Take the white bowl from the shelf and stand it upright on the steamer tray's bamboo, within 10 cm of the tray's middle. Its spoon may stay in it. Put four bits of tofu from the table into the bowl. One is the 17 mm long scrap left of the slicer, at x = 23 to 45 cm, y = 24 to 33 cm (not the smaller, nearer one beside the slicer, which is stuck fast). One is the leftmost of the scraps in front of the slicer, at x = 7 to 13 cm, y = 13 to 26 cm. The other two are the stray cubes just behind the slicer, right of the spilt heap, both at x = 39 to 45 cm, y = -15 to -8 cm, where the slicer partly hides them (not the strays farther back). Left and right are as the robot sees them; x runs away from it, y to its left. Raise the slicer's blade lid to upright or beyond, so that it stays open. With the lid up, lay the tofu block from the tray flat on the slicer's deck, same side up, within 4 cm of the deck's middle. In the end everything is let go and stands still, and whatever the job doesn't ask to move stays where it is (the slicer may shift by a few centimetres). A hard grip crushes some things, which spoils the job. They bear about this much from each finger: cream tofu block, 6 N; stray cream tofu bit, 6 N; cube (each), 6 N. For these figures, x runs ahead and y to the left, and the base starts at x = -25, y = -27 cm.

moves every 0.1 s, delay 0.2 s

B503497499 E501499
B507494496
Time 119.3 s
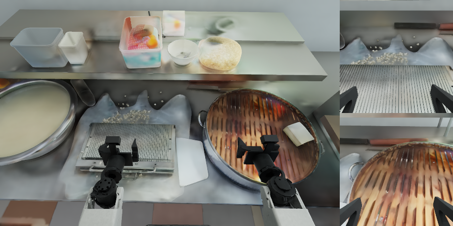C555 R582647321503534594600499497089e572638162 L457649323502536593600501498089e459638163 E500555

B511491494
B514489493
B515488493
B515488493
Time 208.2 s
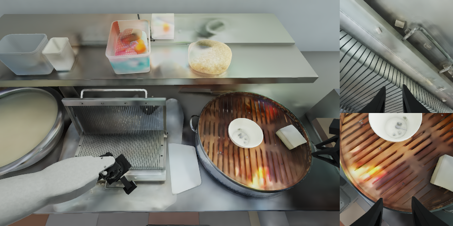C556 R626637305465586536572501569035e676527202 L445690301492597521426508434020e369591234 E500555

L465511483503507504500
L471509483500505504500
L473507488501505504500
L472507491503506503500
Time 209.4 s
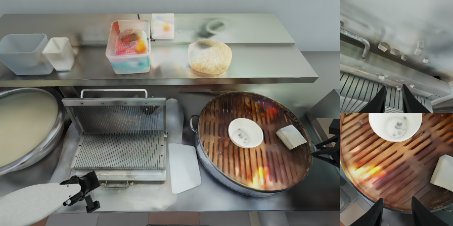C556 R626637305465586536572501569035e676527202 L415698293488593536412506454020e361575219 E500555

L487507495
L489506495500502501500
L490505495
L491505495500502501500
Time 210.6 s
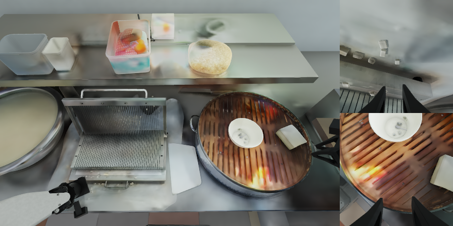C556 R626637305465586536572501569035e676527202 L405702291487591539409504460020e360573217 E500555

L500501497
L500501498
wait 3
L499506501
L498511502
L497513502
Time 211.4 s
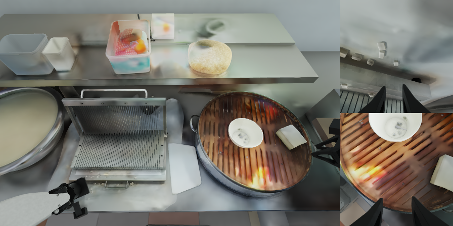C556 R626637305465586536572501569035e676527202 L404703290487591539409504460020e360573217 E500555

L501509501
L501507502
L500507503
L500508503
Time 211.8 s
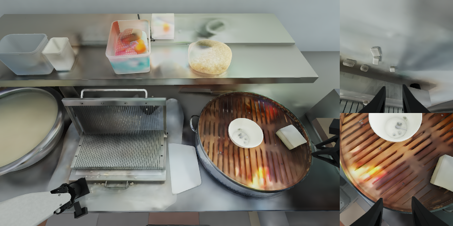C556 R626637305465586536572501569035e676527202 L403706291486591539409504460020e361575218 E500555

L502508503
L501508502
L501505501
L501503500
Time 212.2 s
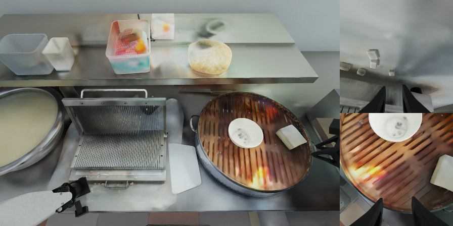C556 R626637305465586536572501569035e676527202 L403709292486591539409504460020e361577218 E500555

hold
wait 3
L502504500
L503507499
L504508500
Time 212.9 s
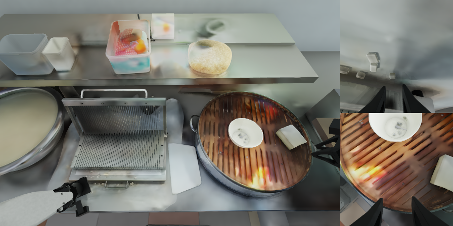C556 R626637305465586536572501569035e676527202 L403709292486591539409504460020e362578219 E500555

L503506500
L501505501
L500506501
L500507501
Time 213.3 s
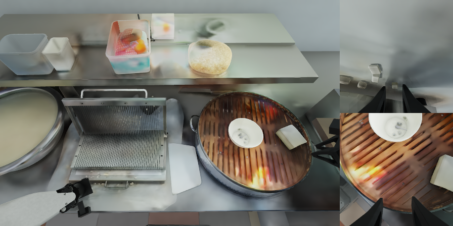C556 R626637305465586536572501569035e676527202 L404712292487591539408504460020e362580219 E500555

L500506500
L500506500
L500506500
L500506500
L500506500
L500506500
L500506500
L500506500
L500506500
L500506500
L500506500
L500506500
L500506500
L500506500501500499488
L500506500501500499487
L502506499501501498494
L505505501
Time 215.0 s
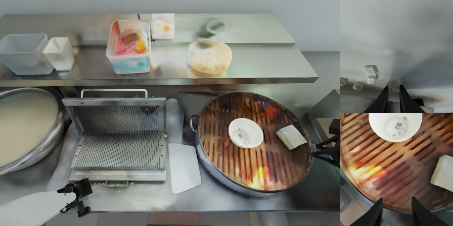C556 R626637305465586536572501569035e676527202 L403712292485591538409502459010e362580219 E500555

L506505500
L505504501
L505500501
L505495501
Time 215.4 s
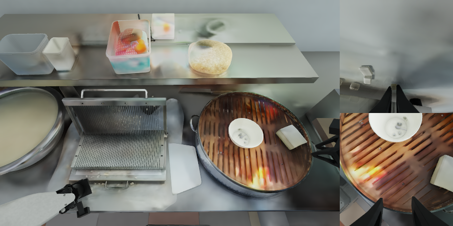C556 R626637305465586536572501569035e676527202 L402712291485591539409503460006e362580219 E500555

L505489500
L502484499
L501475496
L500470492
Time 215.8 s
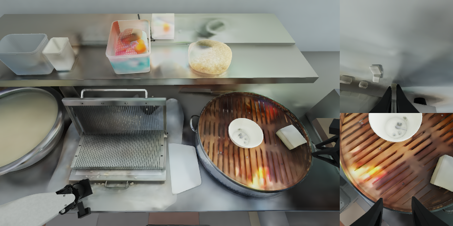C556 R626637305465586536572501569035e676527202 L405710290488591539408505461006e362577218 E500555

L501478495
L498490500
L498498504
L500498504
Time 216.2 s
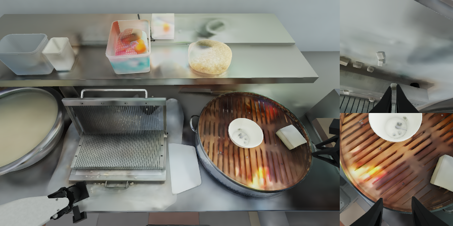C556 R626637305465586536572501569035e676527202 L405703287488591539408504461006e360572216 E500555

L500498504
L500499503
L500499502
hold
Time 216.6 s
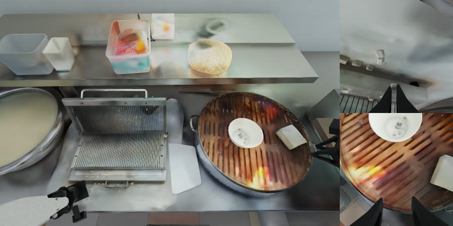C556 R626637305465586536572501569035e676527202 L405703287488591539408504461006e360572216 E500555

hold
L513494503498497499500
L527488506497494498500
L536485509498495496500
L539487510498495495500
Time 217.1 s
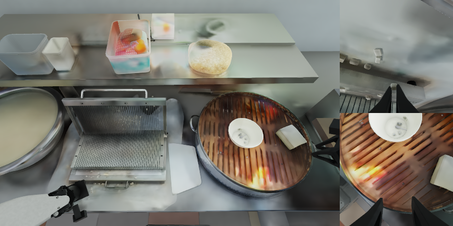C556 R626637305465586536572501569035e676527202 L407701288485592536410502455006e360573217 E500555

L536490508496494496500
L538491510496493495500
L528493509499496496500
L527494508499497497500
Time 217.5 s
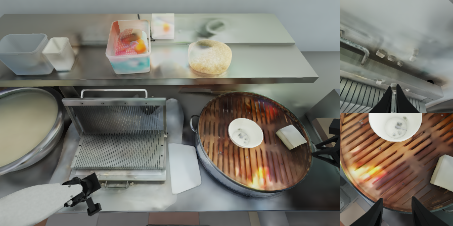C556 R626637305465586536572501569035e676527202 L421696291487595530415505447006e362577221 E500555

L528493508497495498500
L537492509496493496500
L532493510499496496500
L530494509498496496500
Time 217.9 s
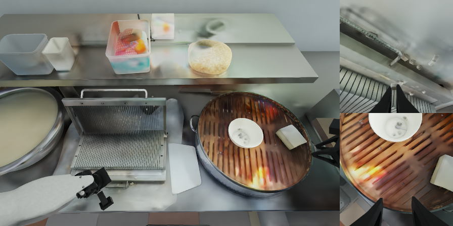C556 R626637305465586536572501569035e676527202 L432694294488596525420506440006e364583225 E500555

L529493508497494497500
L536492510496493496500e514525512
L529493510499496496500e511520508
L529497505498496496500
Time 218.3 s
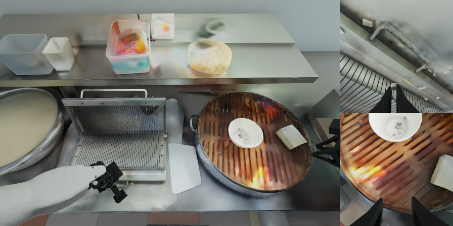C556 R626637305465586536572501569035e676527202 L443690299490597521426507433006e368590230 E500555

L529500497494494497500
L538495507496493496500
L530494509499496496500
L527493510498496497500
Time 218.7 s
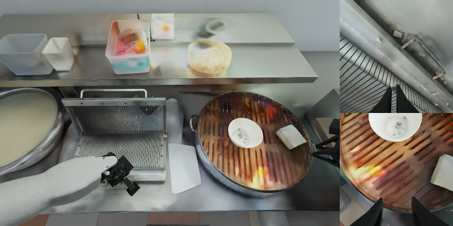C556 R626637305465586536572501569035e676527202 L455688300494599515432507427006e373597235 E500555

L527494508496494497500
L536492512497493496500
L529493510499496497500
L528494508498496497500
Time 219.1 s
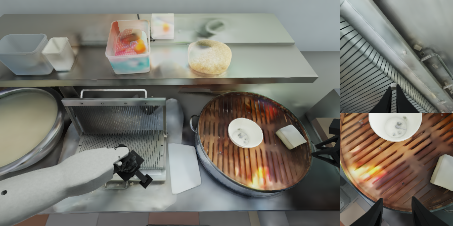C556 R626637305465586536572501569035e676527202 L466685304496599511439507421006e379604241 E500555

L528494508496494497500
L535492512496493496500e525522515
L529493509499496497500e520518510
L529496506498496497500
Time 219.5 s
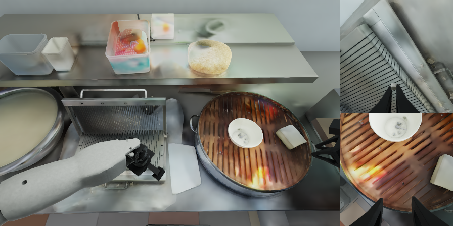C556 R626637305465586536572501569035e676527202 L477682308500600506445505417006e386610247 E500555

L529499503496495498500
L536495509497495497500
L529494508499497497500
L528493508499498498500
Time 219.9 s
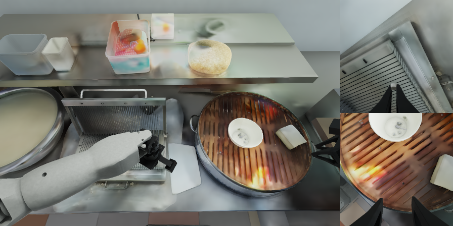C556 R626637305465586536572501569035e676527202 L489680311502600503452504413006e395616252 E500555

L528495509498497499500
L536494512499497498500
L529494508
L528495507500499499500e519501519
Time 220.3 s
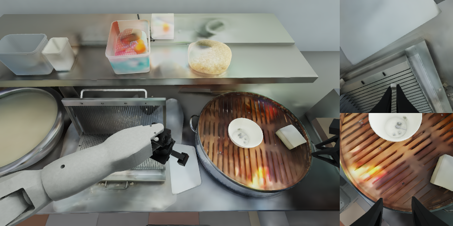C556 R626637305465586536572501569035e676527202 L500677315505600501456504410006e403619259 E500555

L528496509499498500500e521500522
L534493514
L528492511500499498500
L528493508
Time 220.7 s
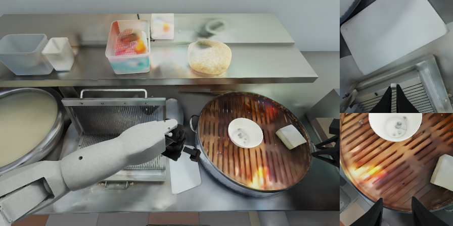C556 R626637305465586536572501569035e676527202 L509676317505600500457502410006e411621265 E500555

L529496508499498499500
L535495511
L529494508e522498517
L528494508500500499500e522496517
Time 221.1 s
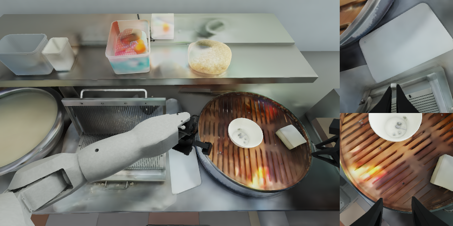C556 R626637305465586536572501569035e676527202 L523673321508600499460502408006e422622272 E500555

L529495510499498500500
L534495513500498500500
L529493508
L528494506500499499500
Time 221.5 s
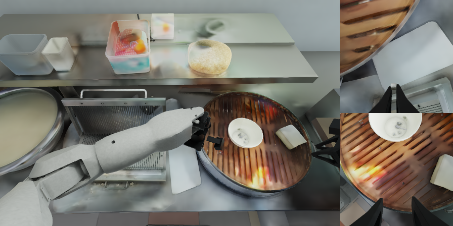C556 R626637305465586536572501569035e676527202 L534671325508600499462502408006e431622278 E500555

L529496508499498499500
L534496512499498499500
L528495506e523494513
L528494506e523492513
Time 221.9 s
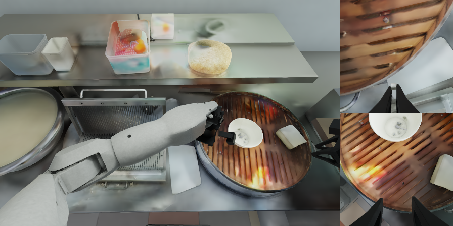C556 R626637305465586536572501569035e676527202 L545669328510600498464502407006e442621282 E500555

L528494511500499500500
L534495513499497500500
L528494506
L529494506
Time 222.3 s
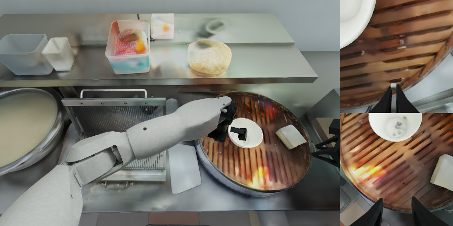C556 R626637305465586536572501569035e676527202 L554668331510599497465501406006e451619286 E500555

L530496509500499499500
L535497512499498499500
L527496506
L527501503
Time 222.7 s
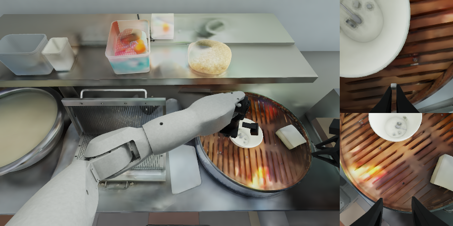C556 R626637305465586536572501569035e676527202 L567666335511599496467500405006e464618288 E500555

L529509505500499499500
L529512507
L528516500e529499496
L523521497
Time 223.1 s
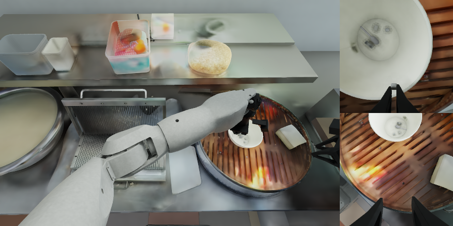C556 R626637305465586536572501569035e676527202 L578667338512599497469500405006e475617288 E500555

L516522498
L510517498
L506516497
L505516497
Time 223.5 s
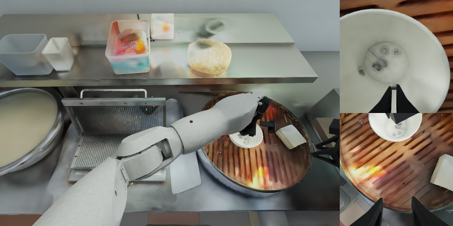C556 R626637305465586536572501569035e676527202 L585673338513599496469500405006e484617287 E500555

L503515497
L503513496
L502511497
L502511498
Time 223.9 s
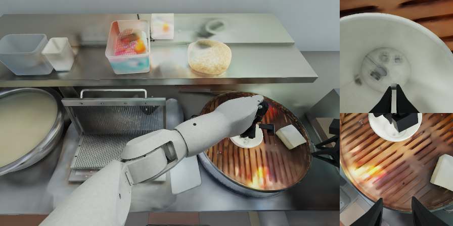C556 R626637305465586536572501569035e676527202 L587678338513599496469500405006e487618285 E500555

L502511498
L502511497
L502508497
L501505497500500500528
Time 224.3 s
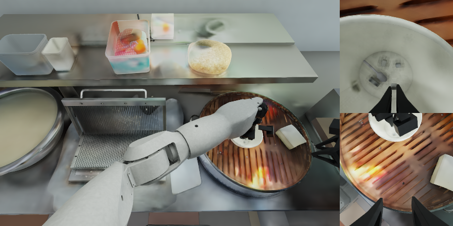C556 R626637305465586536572501569035e676527202 L587681338513599496469501405006e488618284 E500555

L500503498500500500528
L500503498500501500517
L500503498
L500503498
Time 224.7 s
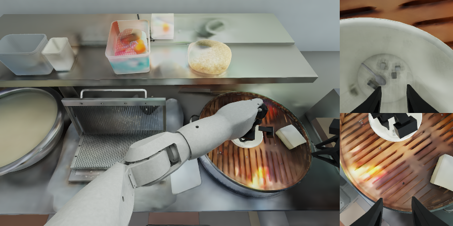C556 R626637305465586536572501569035e676527202 L588681338513599496469500405033e488618284 E500555

L500502498
L500502499
hold
hold
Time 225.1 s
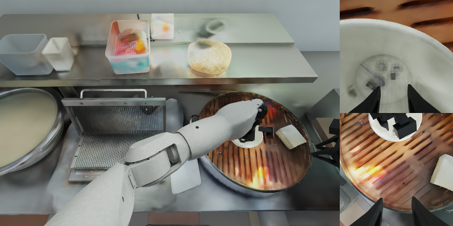C556 R626637305465586536572501569035e676527202 L588682337513599496469500405033e488619284 E500555

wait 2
L495486500
L490471500
L487464502
L478467506501497500500
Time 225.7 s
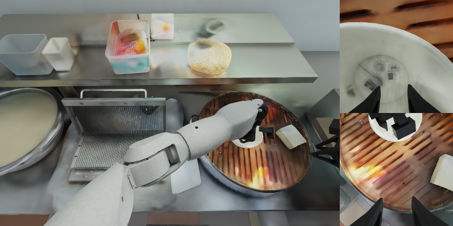C556 R626637305465586536572501569035e676527202 L587679336513599495468499405033e487619284 E500555

L472472504501496499500
L471479502501497499500
L466488501501496499500
L463491499501494499500
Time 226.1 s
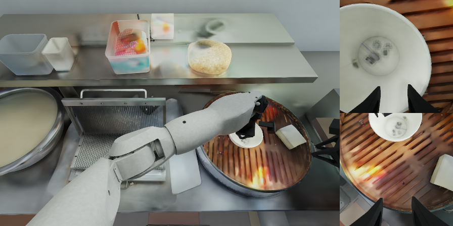C556 R626637305465586536572501569035e676527202 L580667335514599495470500405033e476617288 E500555

L460492497500493499500
L458499495500493499500
L459501494500493498500
L460501493500493498500
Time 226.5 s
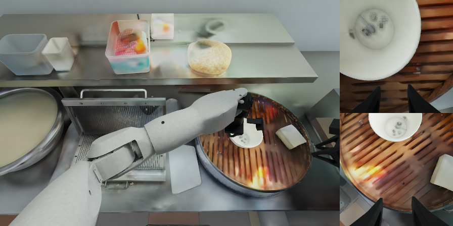C556 R626637305465586536572501569035e676527202 L565662334517599498478502402033e460619287 E500555

L472502496500495499500
L473503494499495499500
L470501492499494498500
L465501489499493497500
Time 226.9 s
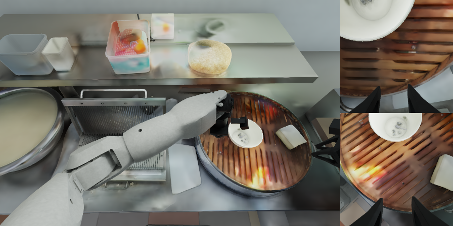C556 R626637305465586536572501569035e676527202 L552662334519598500486503401033e448625280 E500555

L473506491498495499500
L473506491499495499500
L470500492500494498500
L464498491500493497500
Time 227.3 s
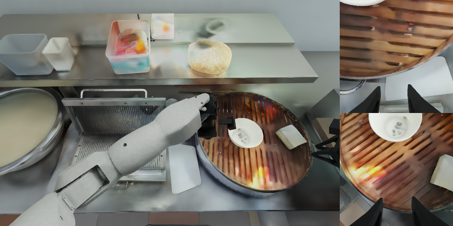C556 R626637305465586536572501569035e676527202 L542662332522598501493503400033e442631271 E500555

L473505492499495499500
L473505492499495500500
L471500492499494498500
L465498491499493497500
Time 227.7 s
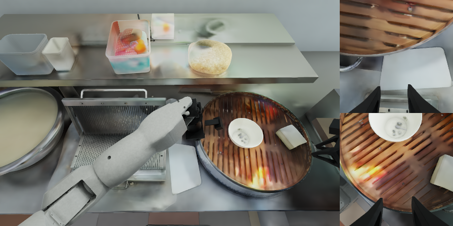C556 R626637305465586536572501569035e676527202 L530661330525597504501504400033e435635262 E500555

L472504493499495499500
L474504491499495499500
L471500491500494498500
L464499491500493498500
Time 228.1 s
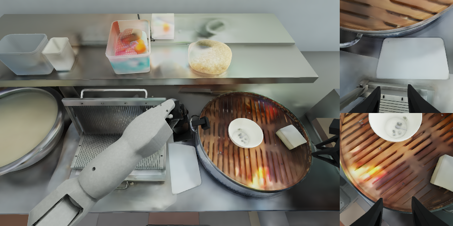C556 R626637305465586536572501569035e676527202 L519661328527596505508503400033e429637253 E500555

L473504494499495500500
L474503493499496499500
L471500493500495498500
L463499492500494498500
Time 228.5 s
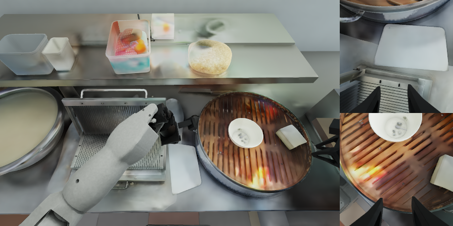C556 R626637305465586536572501569035e676527202 L507660326529595508516503401033e422639243 E500555

L472503494500496500500
L475503493499497500500
L472499493500497499500
L464498494500497498500
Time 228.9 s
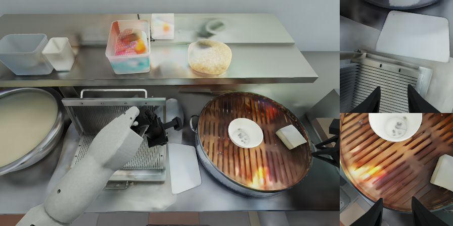C556 R626637305465586536572501569035e676527202 L495660324530595510523503403033e415638235 E500555

L472502496
L475503494499498500500
L472500494499498499500
L463499494500497499500
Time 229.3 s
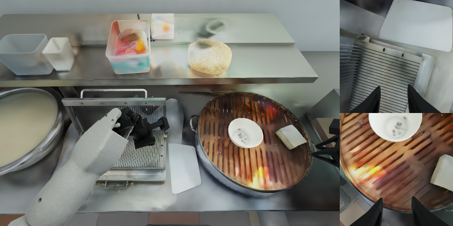C556 R626637305465586536572501569035e676527202 L484659323532594512527503404033e410636228 E500555

L473501497
R507510506501502496481 L476502494499498500500
R514520512502505492481 L473501494
R517527515503506490490 L463500495500497499500
